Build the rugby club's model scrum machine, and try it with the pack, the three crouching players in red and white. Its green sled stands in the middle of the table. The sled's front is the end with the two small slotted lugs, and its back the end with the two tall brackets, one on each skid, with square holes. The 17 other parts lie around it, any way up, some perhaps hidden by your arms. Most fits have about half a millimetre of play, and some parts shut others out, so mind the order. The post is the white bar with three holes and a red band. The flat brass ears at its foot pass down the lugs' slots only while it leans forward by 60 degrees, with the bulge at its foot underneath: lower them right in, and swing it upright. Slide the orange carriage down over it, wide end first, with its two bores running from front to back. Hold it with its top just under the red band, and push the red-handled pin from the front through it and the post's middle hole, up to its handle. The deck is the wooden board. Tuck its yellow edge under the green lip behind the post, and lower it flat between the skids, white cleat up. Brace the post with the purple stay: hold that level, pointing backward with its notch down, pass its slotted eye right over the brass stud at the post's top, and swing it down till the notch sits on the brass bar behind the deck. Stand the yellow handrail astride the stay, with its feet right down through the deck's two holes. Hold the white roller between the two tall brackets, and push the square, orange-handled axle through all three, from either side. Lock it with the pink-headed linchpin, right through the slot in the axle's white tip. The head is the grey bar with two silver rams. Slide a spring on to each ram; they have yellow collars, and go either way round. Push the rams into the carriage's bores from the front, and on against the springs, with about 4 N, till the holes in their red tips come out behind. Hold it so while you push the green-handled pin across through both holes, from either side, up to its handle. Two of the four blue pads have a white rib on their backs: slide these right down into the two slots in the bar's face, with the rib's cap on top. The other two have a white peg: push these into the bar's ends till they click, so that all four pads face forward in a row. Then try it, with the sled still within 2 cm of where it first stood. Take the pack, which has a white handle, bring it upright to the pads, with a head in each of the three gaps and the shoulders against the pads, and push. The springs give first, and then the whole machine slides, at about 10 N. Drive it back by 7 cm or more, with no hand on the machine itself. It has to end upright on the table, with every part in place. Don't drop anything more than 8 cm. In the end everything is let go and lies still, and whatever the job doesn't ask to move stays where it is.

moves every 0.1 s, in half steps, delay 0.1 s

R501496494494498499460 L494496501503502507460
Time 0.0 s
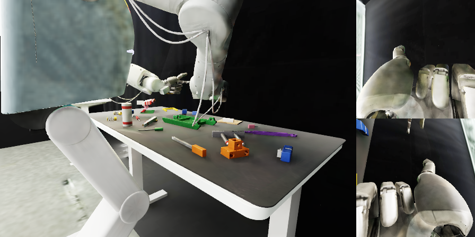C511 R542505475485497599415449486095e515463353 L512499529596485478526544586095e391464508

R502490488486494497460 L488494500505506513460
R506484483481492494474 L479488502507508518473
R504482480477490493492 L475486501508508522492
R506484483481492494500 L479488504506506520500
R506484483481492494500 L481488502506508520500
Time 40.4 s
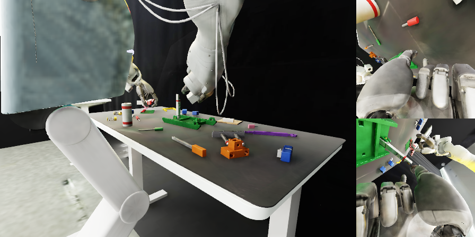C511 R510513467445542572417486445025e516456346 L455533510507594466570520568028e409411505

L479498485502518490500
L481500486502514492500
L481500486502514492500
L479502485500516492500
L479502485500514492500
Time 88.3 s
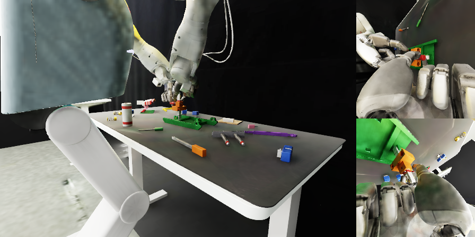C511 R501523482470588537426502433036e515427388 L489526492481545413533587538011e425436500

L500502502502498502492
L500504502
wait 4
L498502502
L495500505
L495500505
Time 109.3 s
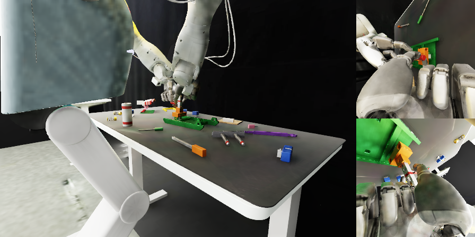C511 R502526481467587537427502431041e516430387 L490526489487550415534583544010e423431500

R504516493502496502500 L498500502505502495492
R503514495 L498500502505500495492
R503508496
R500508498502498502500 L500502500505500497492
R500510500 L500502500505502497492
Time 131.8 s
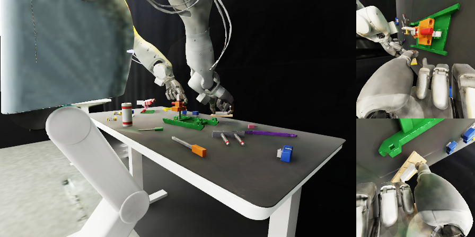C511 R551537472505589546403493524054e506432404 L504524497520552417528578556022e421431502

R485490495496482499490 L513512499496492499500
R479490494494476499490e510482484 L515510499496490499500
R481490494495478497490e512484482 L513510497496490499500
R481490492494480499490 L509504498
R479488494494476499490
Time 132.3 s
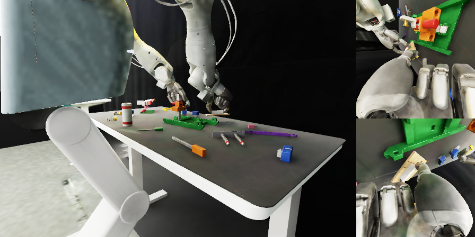C511 R545535470496591541400495503054e508426401 L508527497528549418524579556022e422435502

R481490494494478499490
R479492494494478499490
R477490493494476499490e505484487
R481490494494478499490e507486485
R483490494494478499490
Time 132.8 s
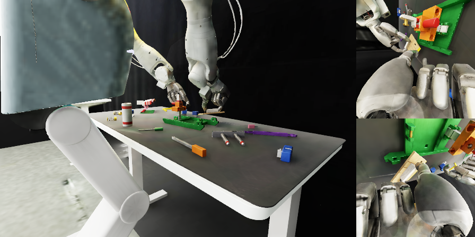C511 R540533468490593534401495484054e508422399 L508527497528549418524580556022e422435502

R477490493494474499490
R479492494494478499490
R479492494494478499490
R477492493492476498490e502488488
R480492496494478499490e505490487
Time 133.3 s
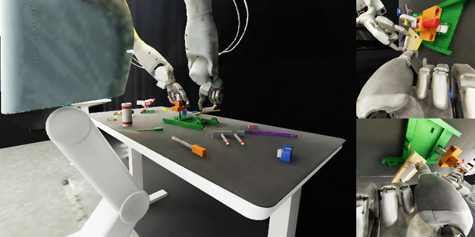C511 R533531466483596524408494460054e507417399 L508527496528549418524580556022e422435502

R481492494494478501490
R477492493492474500490
R478492496494478499490
R478494496494480499490
R479496494494478499490e504494491
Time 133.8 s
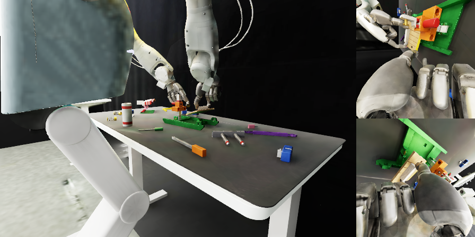C511 R527529464479597514418491443054e506414398 L508527497528549418524580556022e422435502

R481494494496478499490e507496487
R489496496498488500490
R488498500496488499490
R486500499496486499490
R486498497496486499490e506500493
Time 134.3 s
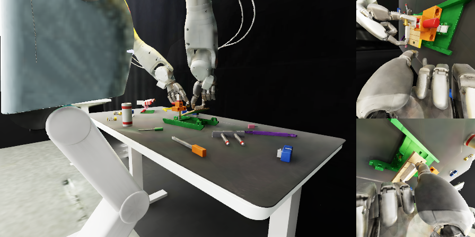C511 R523529463478597507428489432054e506413397 L508527497528549418524580556022e422435502

R486500497496488499490e506502489
R490500498498490500490
R494500499498492500490
R496502501
R495506503
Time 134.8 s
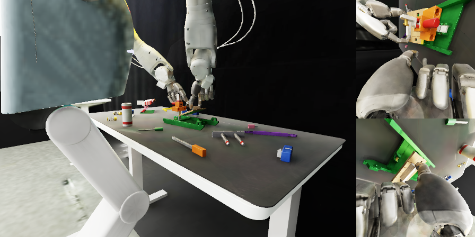C511 R520529463478598503433487426054e507413396 L508527497528549418524580556022e422435502

R495508503e510510492
R498506502e511512488
R500506500
R498506502
R497506504
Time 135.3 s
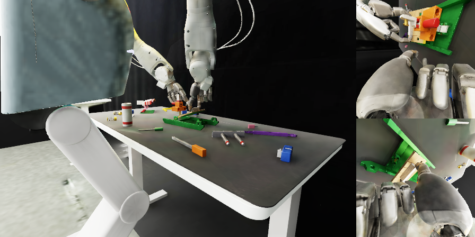C511 R519531463478598503434487426054e508415396 L508527497528549418524580556022e422435502

R497506504
R497506504
R497504504
R497504504e508510491
R497506504e510512490
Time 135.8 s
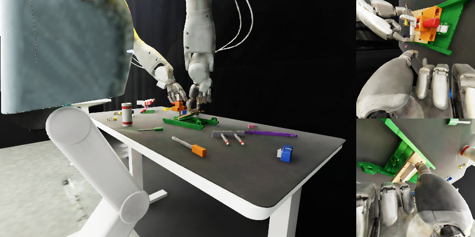C511 R518533463478598503434487426054e508416396 L508527497528549418524580556022e422435502

R500506500
hold
hold
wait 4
R502496502502504498490
R505492503505506495490
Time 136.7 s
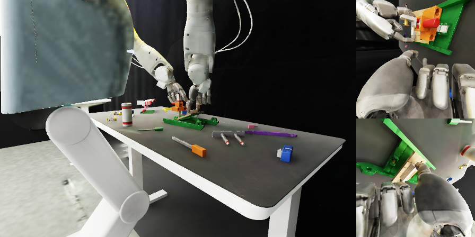C511 R518533463479598504433488427054e509418395 L508527497528549418524580556022e422435502

R504494503
hold
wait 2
R500504500
R500506500
R498508500
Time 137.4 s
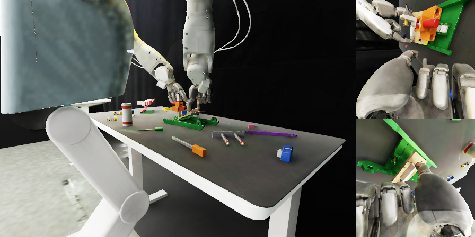C511 R518533464480598506431490428054e509418395 L508527497528549418524580556022e422435502

R500508500
R500504498498500502490
R500504498
R498508500
R498510500
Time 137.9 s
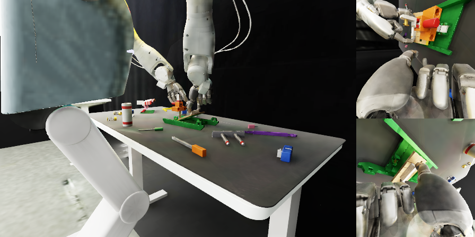C511 R519535464480598505431490428054e510419395 L508527497528549418524580556022e422435502

R498508500
R498508500502500502490e508512491
R498510498e511514488
R501510496502500502490
R500508498
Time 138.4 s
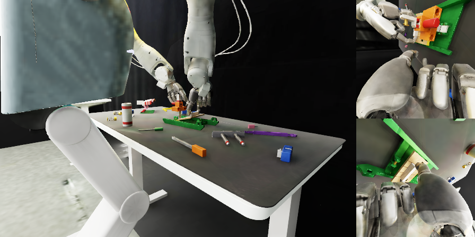C511 R518537464479598506431490428054e511422394 L508527497528549418524580556022e422435502

R498508500503500505490
R498508500507500508490
R500508498506500509490
R500508498505500507490
R498508498507500508490
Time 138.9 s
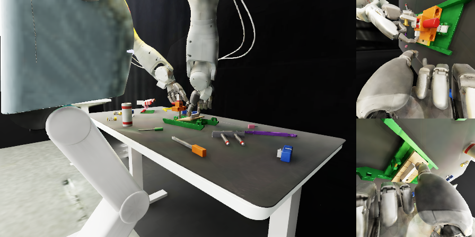C511 R519538464474596510432489427053e513425392 L508527497528549418524580556023e422435502

R498508500508500510490
R500508500508500510490
R500506500507500508490
R498506500507500508490
R498508500509500508490
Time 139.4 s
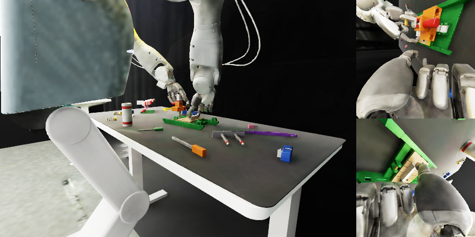C511 R519540463467593516433489427053e514429389 L508527497528549418524580556023e422435502

R498508500508500510490
R500500500500500500490
R500500500500500500490
hold
hold
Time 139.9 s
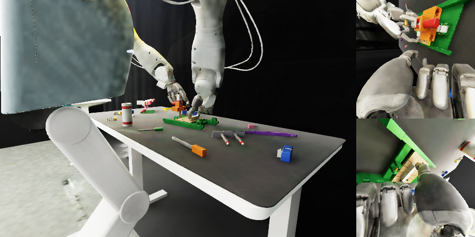C511 R518541463464591520434490426053e515431388 L508527497528549418524580556023e422435502

hold
hold
R498500502500498502490
R498502502501496504490
hold
hold
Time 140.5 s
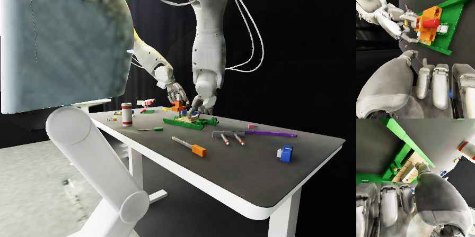C511 R518541464462590520435489425053e515432388 L508527497528549418524580556023e422435502

hold
hold
R500498502494500499490
R500496502491500496490
R500494502491498492490
R500494500491498492490
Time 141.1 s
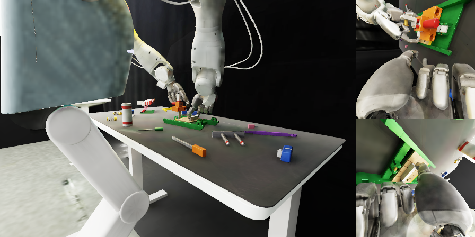C511 R518541464464592516435487426053e515430389 L508527497528549418524580556023e422435502

R500496502491500492490
R502496502492500490490
R500498500495500495490
hold
hold
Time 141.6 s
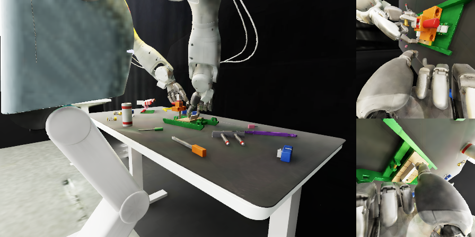C511 R518540464470595510434487426053e513427392 L508527497528549418524580556023e422435502

hold
R502496498497500495490
R502494498493500492490
R502492500494498491490
R502496500495498493490
R502496498495500495490
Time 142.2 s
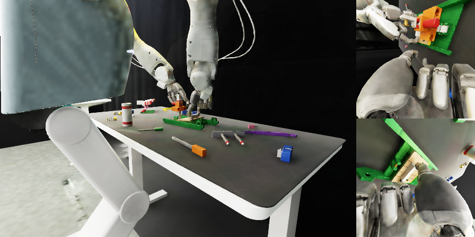C511 R518539464475597506433487427053e512424393 L508527497528549418524580556023e422435502

R503494496493500492490
R503494496493500492490
R502494498495500495490
R502498500493500492490
R502500500488500487490
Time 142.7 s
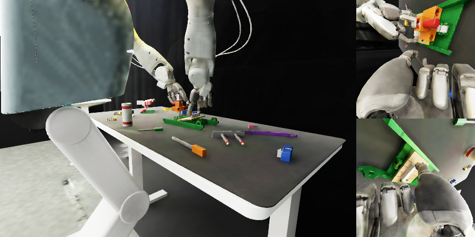C511 R519538463481598500432487428053e510421396 L508527497528549418524580556023e422435502

R498500502489498485490
R495498505488498487490
R497498504493500492490e500504502
R497500504e508506491
hold
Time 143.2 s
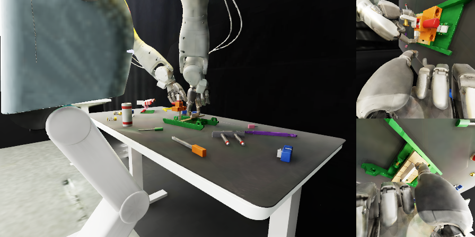C511 R519537463490599492432488428053e507420399 L508527497528549418524580556023e422435502

hold
hold
R500502500502500502490
R500506500505500507490
R500508502507500508490
R500506502507500506490
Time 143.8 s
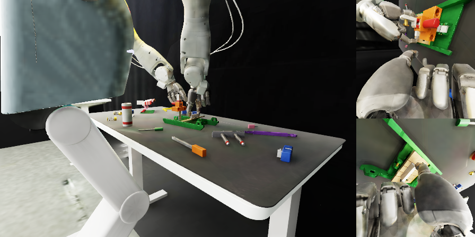C511 R519538463487599494432487428053e509421398 L508527497528549418524580556023e422435502

R500506502507500508490e514516482
R500508500508500510490e517518479
R500508500508500510490
R500506502509500508490
R498506502509500508490
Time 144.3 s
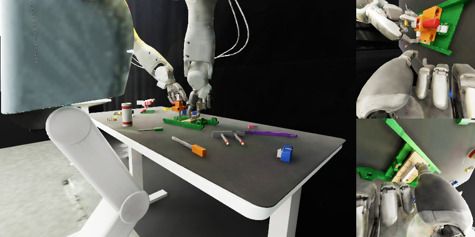C511 R518540464480598501433487427053e511425394 L508527497528549418524580556023e422435502

R500506500508500510490
R500504500505500505490
hold
hold
hold
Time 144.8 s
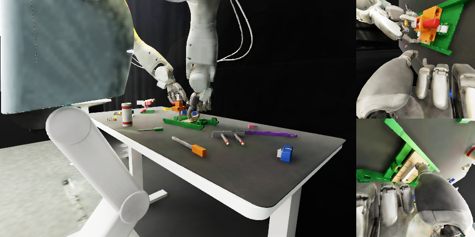C511 R518541464476597505433487427053e513427392 L508527497528549418524580556023e422435502

hold
R500500502
R497500504
R495500503500502500490
R495500505
R494498507500504500490
R492498507
R492498507
R492498509502502502490
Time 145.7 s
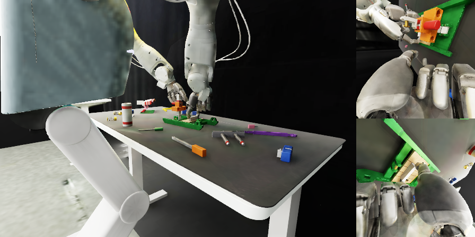C511 R518541465477597505431487428053e512427393 L508527496528549418524580556023e422435502

R492498509502504502490
R492498509
R492498507500504500490
R492498507
R494498507
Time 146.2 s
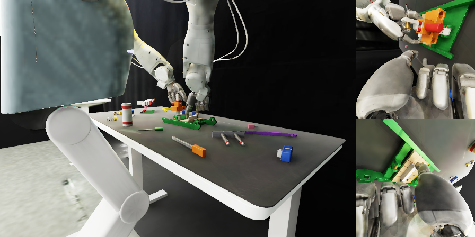C511 R516541466477597506429487431053e512427394 L508527496528549418524580556023e422435502

R495500505
R495500503
R495500503
R497500504
R497500504
R495498503
R495498503
R495500503
R497500504
R498500500504502503490
R500502498
hold
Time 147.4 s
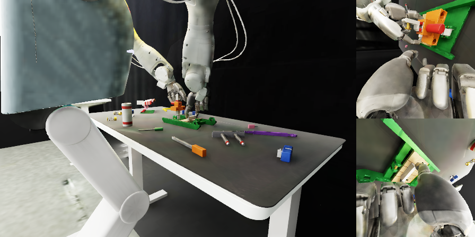C511 R516541466476597507429487431053e512428393 L508527497528549418524580556023e422435502

R500502498504500503490
R500506498507500506490
R500508498509500508490
R500508498509500508490
hold
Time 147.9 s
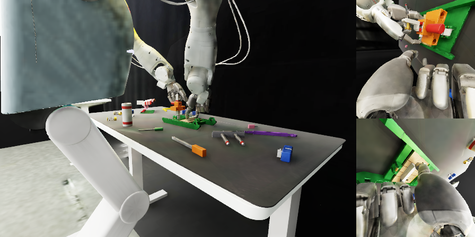C511 R516542466472595512429488431053e514430391 L508527497528549418524580556023e422435502

R500504498503500505490
R500506498505500507490
R500504498
hold
hold
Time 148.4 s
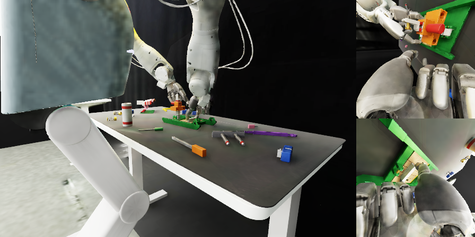C511 R516543466468594515430487430053e515432389 L508527497528549418524580556023e422435502

hold
hold
R500500500500500500517
R500500500500500500517
R500500500500500500515
hold
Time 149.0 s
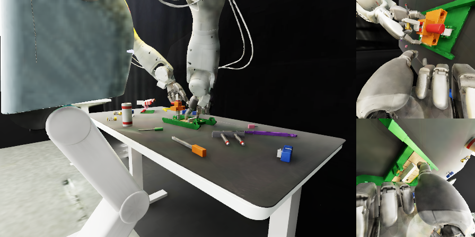C511 R516543466468594515430487430064e515432389 L508527497528549418524580556023e422435502

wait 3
R502498500
R502494500
R502492498
R502494498
R502494498
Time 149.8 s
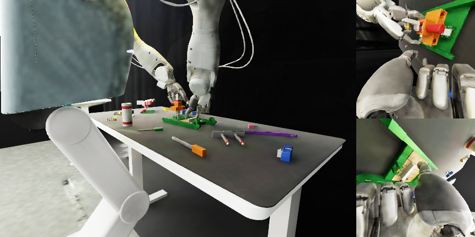C511 R517542466468593515430487430064e515431389 L508527496528549418524580556023e422435502

R502494498
R504494499
R504494499
R502492498
R502492498
